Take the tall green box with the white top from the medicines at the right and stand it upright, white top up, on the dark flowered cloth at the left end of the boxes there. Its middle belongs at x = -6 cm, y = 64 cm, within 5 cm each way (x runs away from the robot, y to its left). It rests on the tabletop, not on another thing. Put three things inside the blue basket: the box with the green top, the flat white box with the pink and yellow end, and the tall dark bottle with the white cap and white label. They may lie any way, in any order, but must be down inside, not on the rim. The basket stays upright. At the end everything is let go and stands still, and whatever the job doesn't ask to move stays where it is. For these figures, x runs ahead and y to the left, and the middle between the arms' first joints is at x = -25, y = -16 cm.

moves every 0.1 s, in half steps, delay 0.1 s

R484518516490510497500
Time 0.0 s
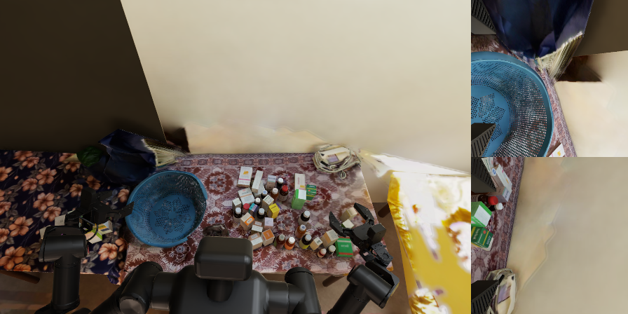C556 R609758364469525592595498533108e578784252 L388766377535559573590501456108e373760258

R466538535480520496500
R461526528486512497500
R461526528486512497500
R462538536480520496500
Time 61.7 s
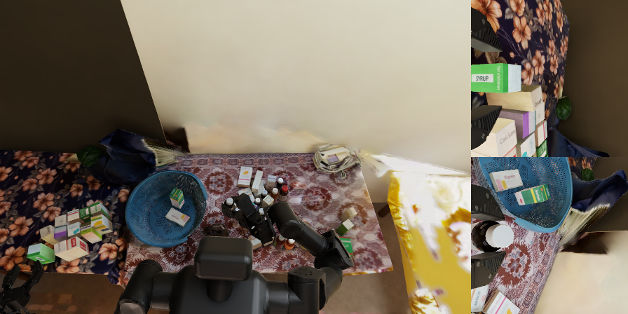C556 R492770371447559561576500565043e590767311 L294793315476538590597500525073e392775248

R428494480496480498490
R426494480496480498490
R426496480498478496490
R426494478498478496490
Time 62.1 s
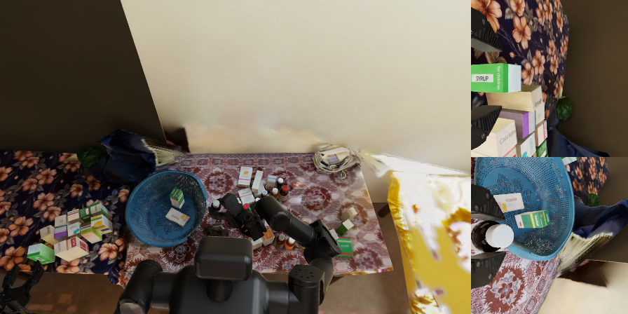C556 R479769368441561553567500574043e582765319 L294793315476538590597500525073e392775248

R428494480496480496490
R426496480496480496490
R428496480498480496490
R428498478498478498490
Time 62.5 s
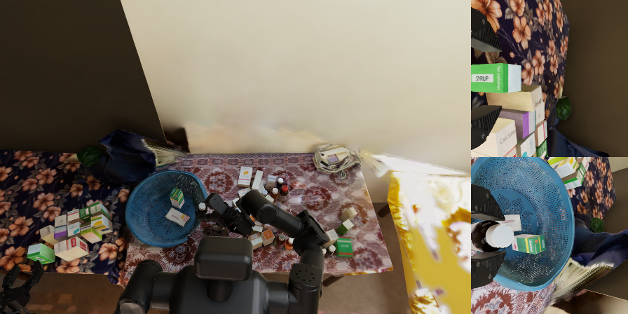C556 R463768363435564541554500584043e571761328 L294793315476538590597500525073e392775248

R428500480498478496490e464460538
R429502483498480496490e468452541
R431508489500482496490
R429516489498482496490
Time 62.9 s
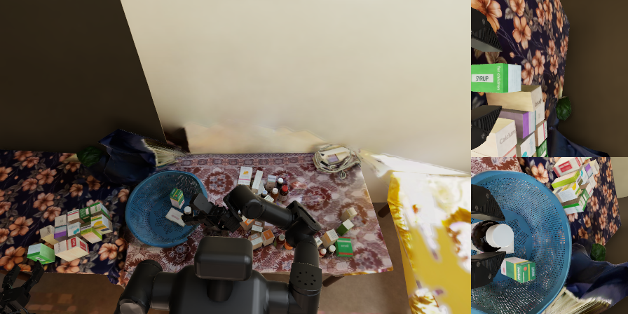C556 R449769360431566531541500591043e563755335 L294793315476538590597500525073e392775248

R431520485499482494490e459464526
R435526489500484496490e469460525
R438536498500484496490
R442544496498486496490
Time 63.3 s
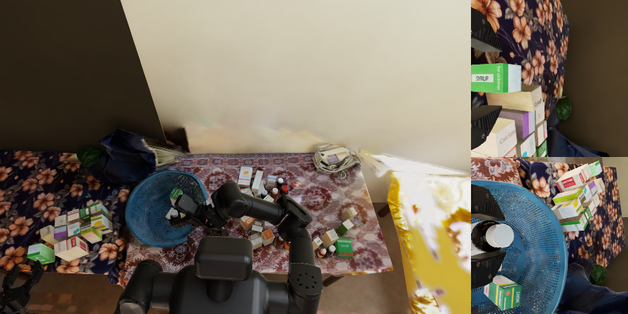C556 R437773357430568522531500595043e556750338 L294793315476538590597500525073e392775248

R450550501500488496490
R455556503500490496490e481486508
R461560506500492496490e483484508
R469564511500494498490
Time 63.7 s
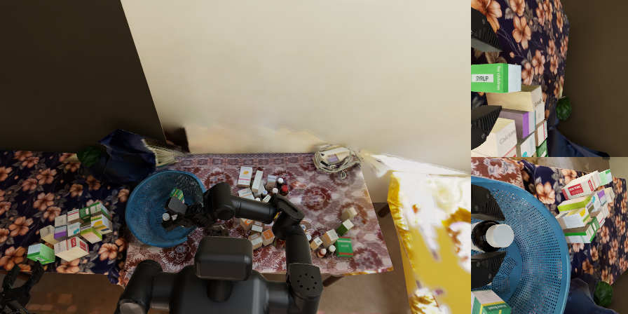C556 R426785358430570516522500598043e550749339 L294793315476538590597500525073e392775248

R475568511
R479566510500498498490
R486546501
R490536503
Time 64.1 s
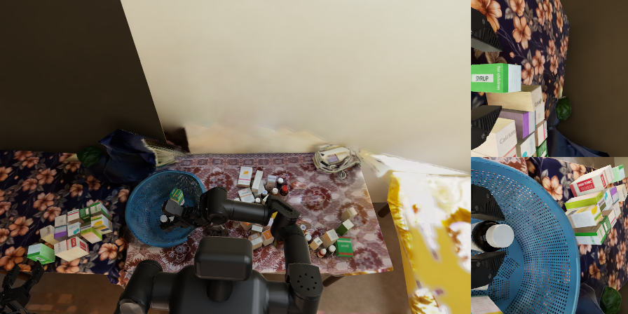C556 R423797360430570515520499598043e548750339 L294793315476538590597500525073e392775248

R491532505e498496502
R494536503e498496502
R495530506
R497522510
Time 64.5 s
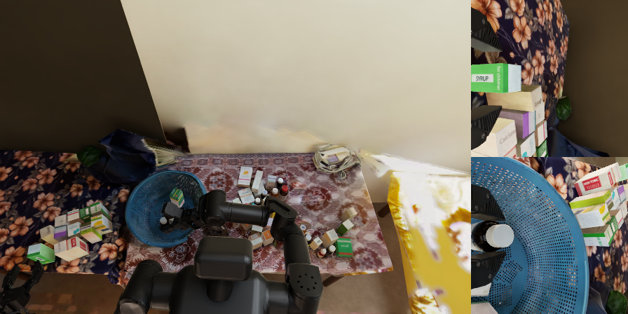C556 R421803361430570515520500598043e548750339 L294793315476538590597500525073e392775248

R496516504
R494514499
R494514499
R496514500
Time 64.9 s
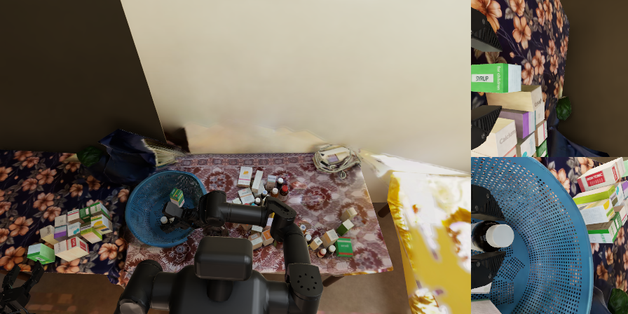C556 R421805363430570515520499598043e547751338 L294793315476538590597500525073e392775248

R496512500
R494512499
R494508499e498492504
R496504498e500490504
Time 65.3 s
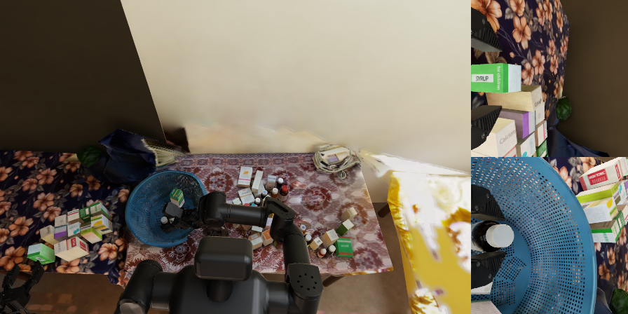C556 R420807363430570514520500598043e547751338 L294793315476538590597500525073e392775248

hold
hold
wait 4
R500500500500500500519
R500500500500500500519
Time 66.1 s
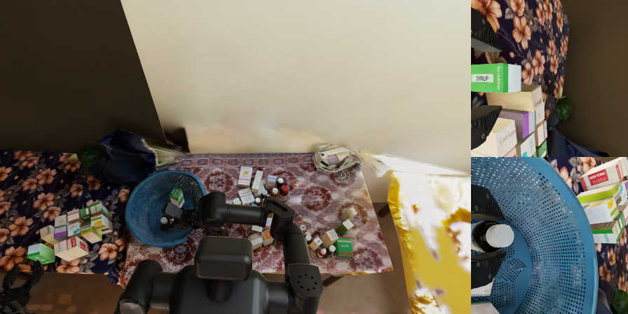C556 R420807363430570515520500598043e547750339 L294793315476538590597500525073e392775248

R500500500500500500517
R500502498498498500508
hold
hold
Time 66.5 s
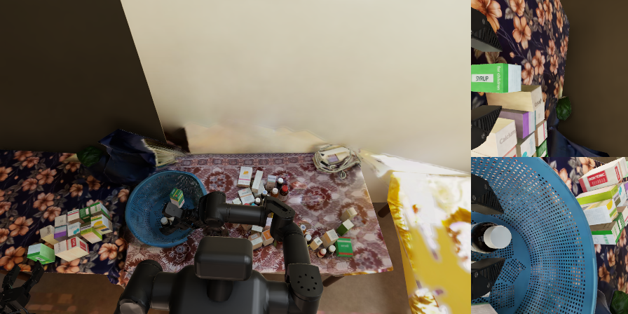C556 R420807363430570514520500598060e547750339 L294793315476538590597500525073e392775248

hold
hold
R508484499
R516468498500502500500
R522448498
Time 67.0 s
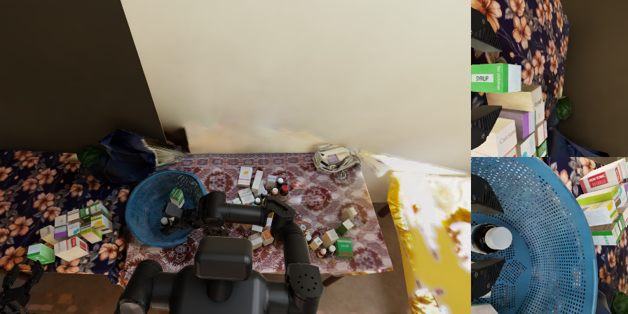C556 R421805362430570514520500598061e548749339 L294793315476538590597500525073e392775248

R524438496
R528426497
R532420497
R532416497
